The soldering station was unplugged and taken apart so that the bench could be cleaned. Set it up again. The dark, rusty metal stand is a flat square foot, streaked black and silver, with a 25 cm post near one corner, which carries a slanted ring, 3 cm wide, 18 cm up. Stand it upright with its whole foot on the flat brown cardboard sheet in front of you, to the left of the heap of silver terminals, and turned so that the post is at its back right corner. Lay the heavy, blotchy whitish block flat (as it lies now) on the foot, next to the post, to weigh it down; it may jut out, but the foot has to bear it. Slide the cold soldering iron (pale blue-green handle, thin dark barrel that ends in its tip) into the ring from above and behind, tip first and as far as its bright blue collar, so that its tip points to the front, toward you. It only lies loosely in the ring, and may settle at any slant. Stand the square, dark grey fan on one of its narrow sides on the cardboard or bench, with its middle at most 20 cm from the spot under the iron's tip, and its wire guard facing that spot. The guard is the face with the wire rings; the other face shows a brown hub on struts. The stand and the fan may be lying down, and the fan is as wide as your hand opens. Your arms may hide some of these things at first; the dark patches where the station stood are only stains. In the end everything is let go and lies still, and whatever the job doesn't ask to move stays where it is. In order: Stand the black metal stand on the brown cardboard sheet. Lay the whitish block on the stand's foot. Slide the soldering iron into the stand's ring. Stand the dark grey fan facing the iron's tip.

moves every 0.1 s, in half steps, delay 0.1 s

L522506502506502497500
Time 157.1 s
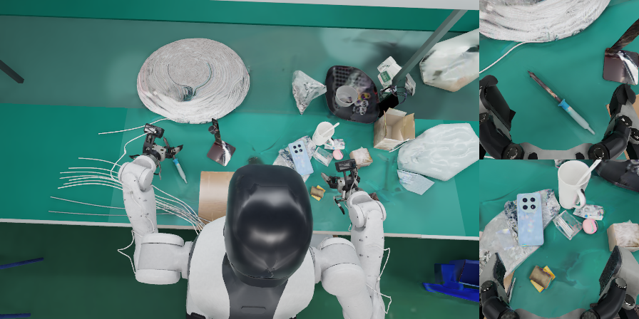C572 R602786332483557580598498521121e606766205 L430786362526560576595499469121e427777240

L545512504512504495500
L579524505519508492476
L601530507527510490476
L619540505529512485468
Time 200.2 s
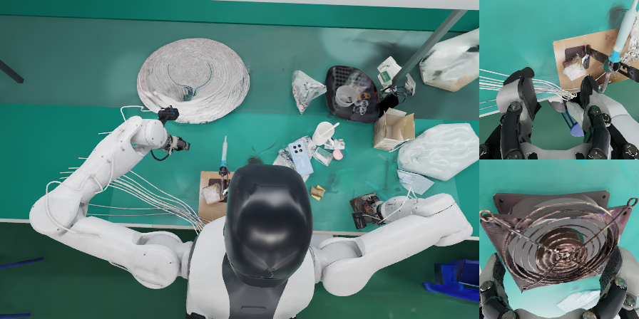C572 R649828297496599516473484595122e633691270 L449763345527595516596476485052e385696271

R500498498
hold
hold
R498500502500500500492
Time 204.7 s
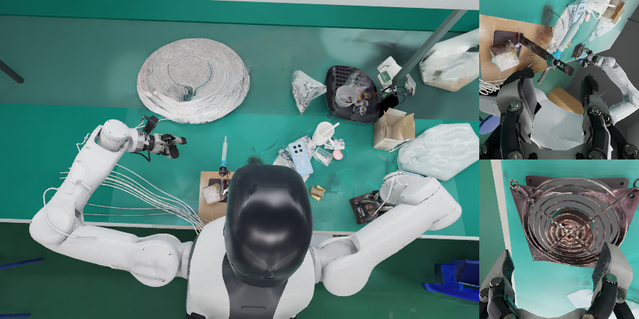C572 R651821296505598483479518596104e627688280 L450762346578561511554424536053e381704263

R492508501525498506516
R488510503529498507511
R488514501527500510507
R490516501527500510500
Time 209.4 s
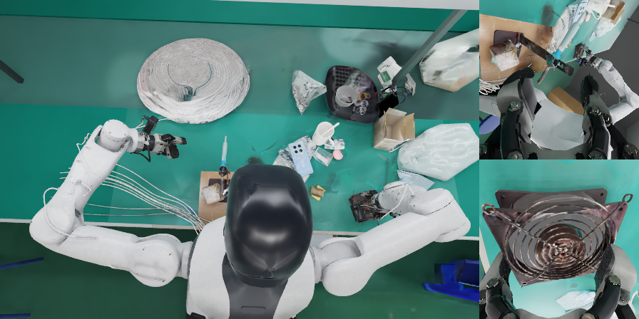C572 R648824300501600499476501597109e631689274 L450762346578562511554424536053e381704263

R496490518484498495500
R496490518486498495500
R497494514484498495500
R497496514482500496500
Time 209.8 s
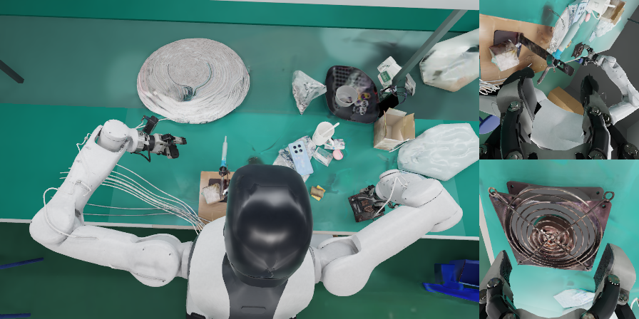C572 R647822303504599487475513596108e627689280 L450762346578562511554424536053e381704263

R497498514481500494500
R497498514483498493495
R497496514484498495495
R497496514482500496500
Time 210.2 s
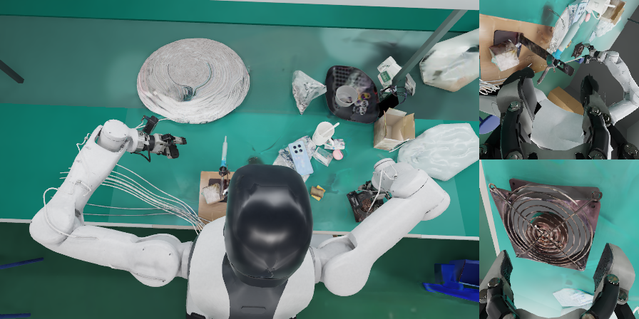C572 R646821305507596474476527593105e622692288 L450762346578562511554424536053e381704263

R497496516482500496500
R497496516486498495500
R499496516488498495500e457518540
R497496516488498495500e453520540
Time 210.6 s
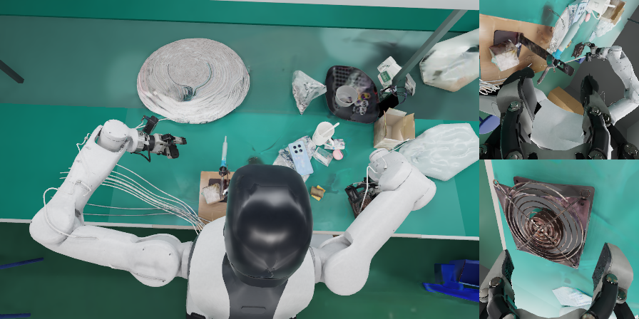C572 R645820308510592463477538590104e616696294 L450762346578562511554424536053e381704263

R502498518490498495500
R499502512494500497500
R499502514
R495502516496500498500e468518523
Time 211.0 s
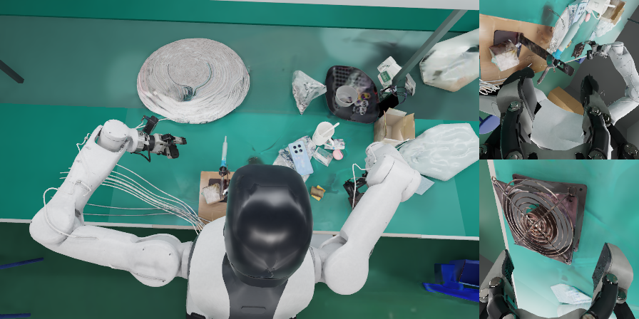C572 R645819312512590458478544587104e610699300 L450762346578562511554424536053e381704263

R495502516e464518525
R501502514
R501500514
R497498516
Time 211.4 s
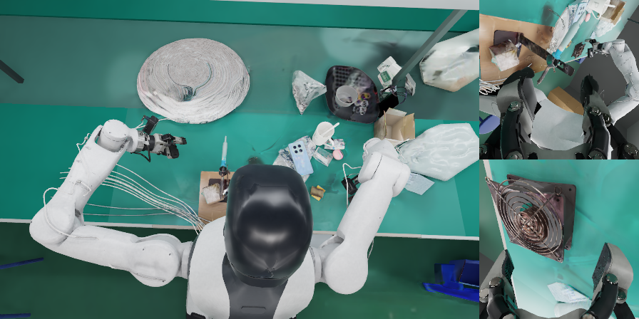C572 R644819315512589457478545586104e606701303 L450762346578562511554424536053e381704263

R496498518e479508512
R496500518502498502500e477508512
R500500518
R499500516502500500500
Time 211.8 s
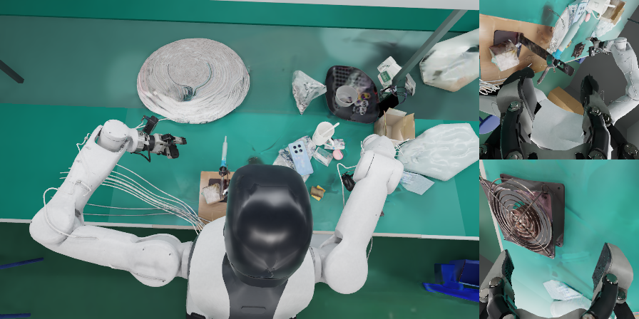C572 R642819319512590457477544587104e602703305 L450762346578562511554424536053e381704263

R496500520504500500500
R494498521504500502500
R495500514
R497502514504500500500e485504507
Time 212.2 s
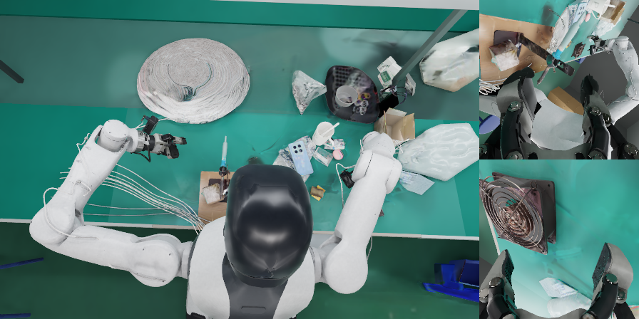C572 R642818323511591460477542588104e601704305 L450762346578562511554424536053e381704263

R495504516e483506508
R498500518504500500500
R499504512
R495504514
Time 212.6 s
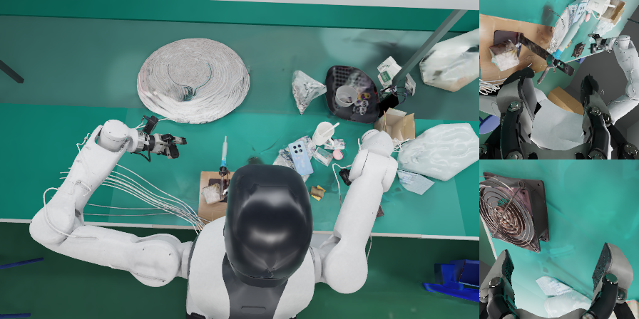C572 R641819326511592462477539589104e600704306 L450762346578562511554424536053e381704263

R495504516504500502500
R494502519
R497502512e490506505
R497504514504500500500
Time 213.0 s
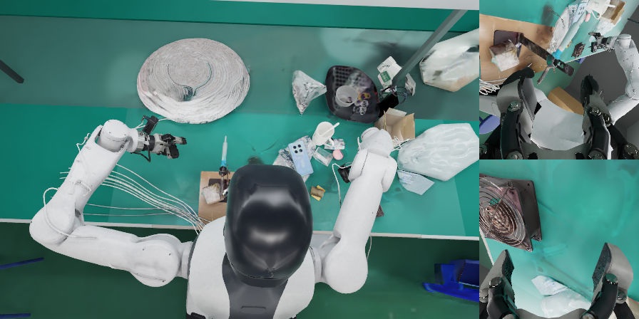C572 R640819329510593464477537590104e600705307 L450762346578562511554424536053e381704263

R497506516504498500500
R497504516504498502500
R494506519
R495504516502500500500
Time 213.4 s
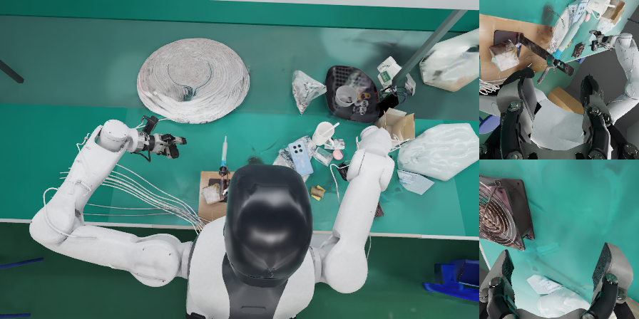C572 R639819333509594467476534591104e599706307 L450762346578562511554424536053e381704263

R497506514502500500500
R497506512
R495508510502500502500
R495508512
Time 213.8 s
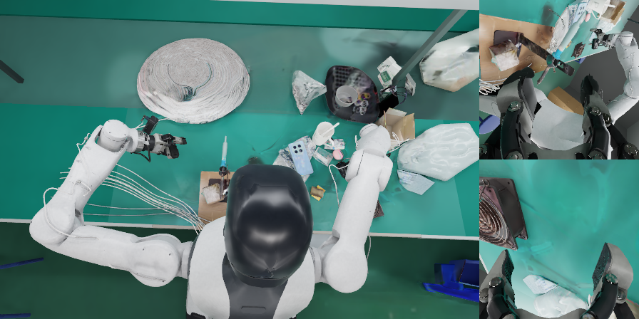C572 R638820336509594468476533591104e598708307 L450762346578562511554424536053e381704263

R495508514504500500500
R499508510
R498506502
R498504500
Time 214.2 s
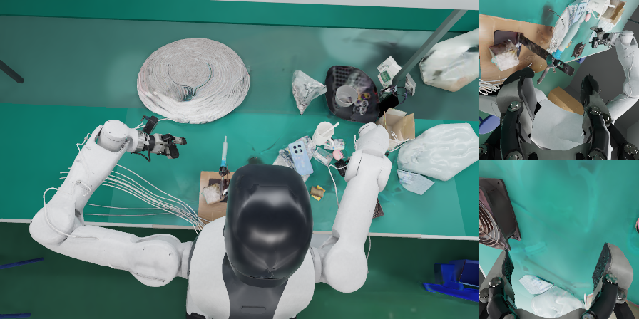C572 R638821338509595470476531592104e598709307 L450762346578562511554424536053e381704263

R498506500
R498508502
R500500500
R500500500
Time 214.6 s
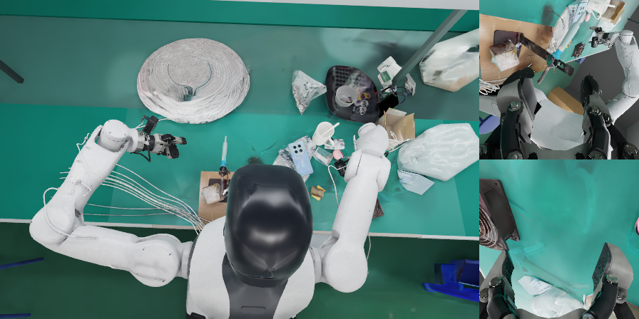C572 R638822338509595470476531592104e598710308 L450762346578562511554424536053e381704263

hold
hold
hold
hold
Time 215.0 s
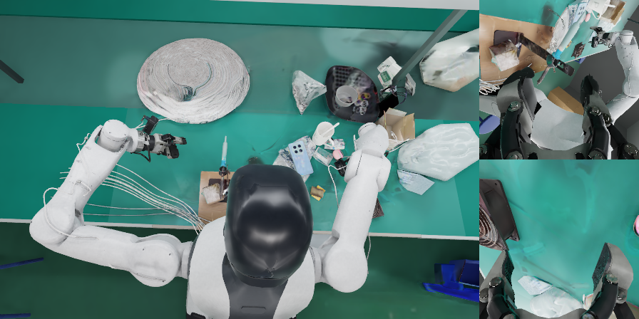C572 R637822339509595470476531592104e598709307 L450762346578562511554424536053e381704263

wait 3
R506494479
R511486461
R518478436504502502500
R521474422506502501500
R524476408512502503500
